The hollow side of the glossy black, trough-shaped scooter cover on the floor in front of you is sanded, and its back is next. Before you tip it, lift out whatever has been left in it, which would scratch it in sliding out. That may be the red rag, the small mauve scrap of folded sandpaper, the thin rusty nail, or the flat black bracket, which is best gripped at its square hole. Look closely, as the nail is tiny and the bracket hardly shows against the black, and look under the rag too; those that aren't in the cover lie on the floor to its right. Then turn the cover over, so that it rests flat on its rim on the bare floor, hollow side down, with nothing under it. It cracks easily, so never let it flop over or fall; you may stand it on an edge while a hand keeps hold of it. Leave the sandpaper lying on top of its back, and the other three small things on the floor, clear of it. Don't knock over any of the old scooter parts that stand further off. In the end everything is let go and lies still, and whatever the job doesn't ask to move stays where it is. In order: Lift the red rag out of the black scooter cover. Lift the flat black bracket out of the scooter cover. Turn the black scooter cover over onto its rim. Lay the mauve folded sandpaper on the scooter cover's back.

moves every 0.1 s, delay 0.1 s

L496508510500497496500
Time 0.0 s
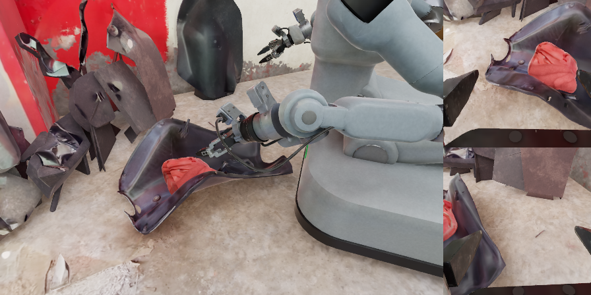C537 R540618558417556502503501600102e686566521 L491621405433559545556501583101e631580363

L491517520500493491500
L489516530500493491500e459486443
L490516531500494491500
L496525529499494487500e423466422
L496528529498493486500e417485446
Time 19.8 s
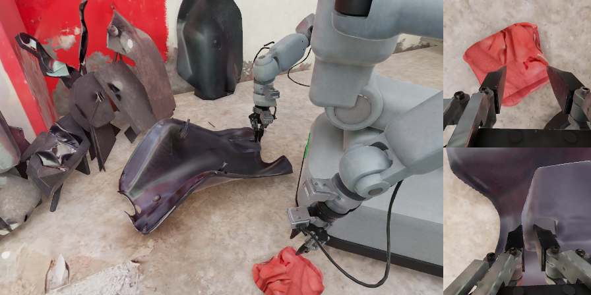C537 R542683496495599484405490471013e605590573 L549670360469595508488488598045e631530342

R528500522500515499490e543489506
R528501522500515499490e545489503
R528502523500515499490
R528502523500515499490
R528503523501515498490
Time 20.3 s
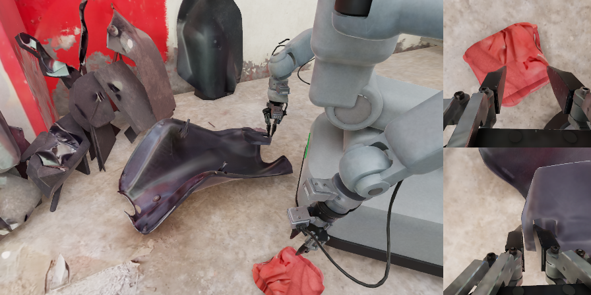C537 R556684505493598484400492497013e625583576 L549670360469595508488488598045e631530342

R528502523501515498490e537482499
R528502523500515499490e538481498
R529502523500516499490
R529503524501515498490
R528502523501514498490
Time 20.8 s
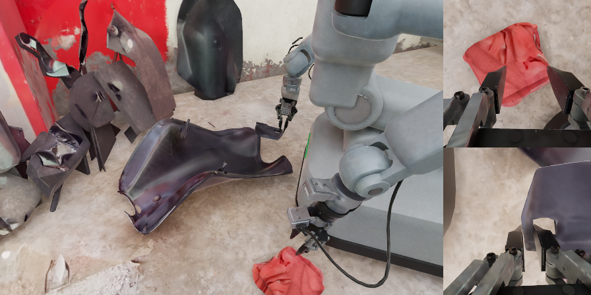C537 R572685516491599485404496528013e643571577 L549670360469595508488488598045e631530342

R528503524501514498490
R529503524501515499490e526474497
R529504525501515499490e525475495
R528511522500515498490
R524518523501514498490
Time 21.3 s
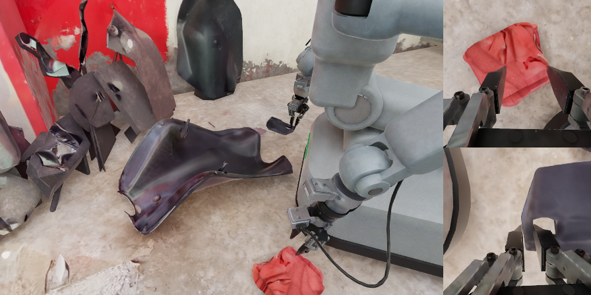C537 R586688526489599487416498554013e654561575 L549670360469595508488488598045e631530342

R517528516501511498490
R510534510501509498490
R504530507501507499490
R501526507501504500490
R499523506501503500490
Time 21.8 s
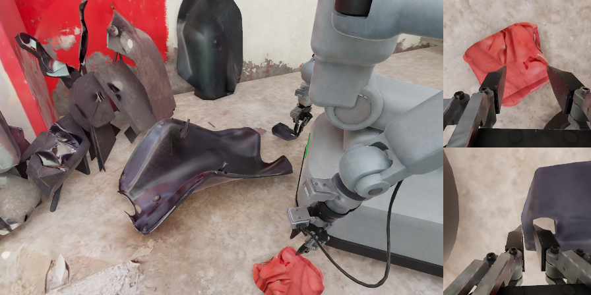C537 R591702529490599488425500567013e659566568 L549670360469595508488488598045e631530342

R500520505
R499515504501501500490
R499512504500501500490e503510490
R499508504e504507491
R499506505
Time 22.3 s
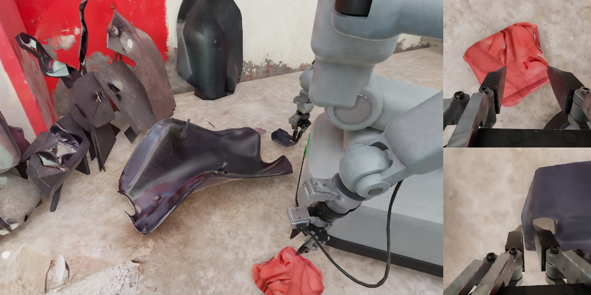C537 R591709529490599488428501569013e660573564 L549670360469595508488488598045e631530342

R499506505
R498507504
R499507503
R500507503
R499505503
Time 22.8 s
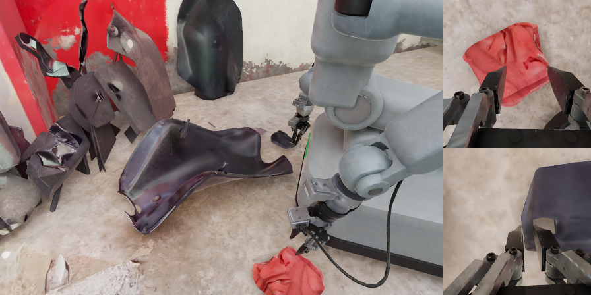C537 R591713529490599488428501569013e660575562 L549670360469595508488488598045e631530342

R499503504
R499501503
R499500503
R499500503
R499500503
R499500502
hold
